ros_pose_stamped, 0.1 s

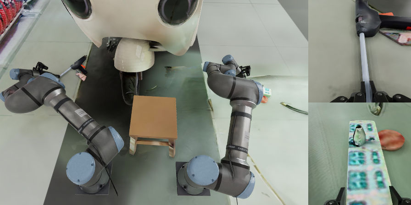R 710 -787 26, -26 -70 -67, -94 34 0, 67. L 775 730 23, 57 -41 -71, -58 -82 1, 10. Camera -155 -35 1100, 54 -1 -84, 1 -100 2
right_pose: {position: {x: 0.7100, y: -0.7874, z: 0.0261}, orientation: {x: 0.525, y: -0.749, z: 0.231, w: 0.333}}
right_gripper: {position: 0.0672}
left_pose: {position: {x: 0.7745, y: 0.7298, z: 0.0229}, orientation: {x: 0.881, y: -0.279, z: 0.362, w: 0.118}}
left_gripper: {position: 0.0099}

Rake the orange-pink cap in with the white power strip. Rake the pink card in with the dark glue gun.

right_pose: {position: {x: 0.7069, y: -0.7874, z: 0.0284}, orientation: {x: 0.521, y: -0.751, z: 0.229, w: 0.334}}
right_gripper: {position: 0.0271}
left_pose: {position: {x: 0.7740, y: 0.7313, z: 0.0241}, orientation: {x: 0.880, y: -0.281, z: 0.363, w: 0.120}}
left_gripper: {position: 0.0000}
